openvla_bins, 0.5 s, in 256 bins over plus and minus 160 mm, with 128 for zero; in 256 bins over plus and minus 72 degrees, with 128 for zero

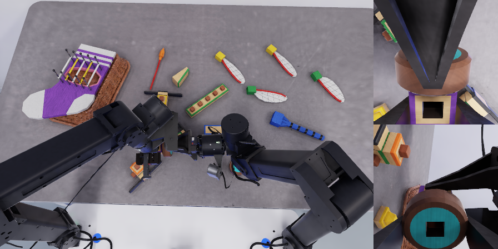R -44 59 744, -99 5 16, -17 -26 -95, 51. L -87 63 749, 15 27 95, 2 96 -27, 31. Camera 824, 0 -39 -92

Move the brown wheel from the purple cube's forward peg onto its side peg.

130 125 130 128 129 129 106 123 127 130 129 123 129 46
